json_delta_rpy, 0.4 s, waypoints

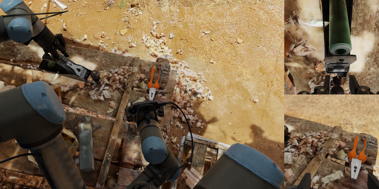R 536 64 109, 78 28 -56, 35 -94 2, 88. L 669 446 119, -5 -39 -92, 99 -11 0, 33. Camera 112 -22 1073, 43 9 -90, 20 -98 0

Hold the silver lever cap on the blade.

{"right": {"position": {"x": -40.6, "y": 24.8, "z": -44.1}, "rotation": {"roll": 2.1, "pitch": -3.4, "yaw": 3.1}}, "left": {"position": {"x": 0.0, "y": 0.2, "z": -0.3}, "rotation": {"roll": -0.1, "pitch": 0.0, "yaw": 0.0}}}
